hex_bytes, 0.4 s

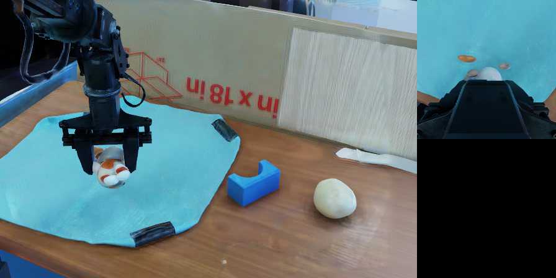R -114 367 487, -1 100 -1, 100 1 8, 40. Camera 426, 0 57 82, 100 0 0

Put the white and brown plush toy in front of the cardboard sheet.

8178947C98027F77F4FFF
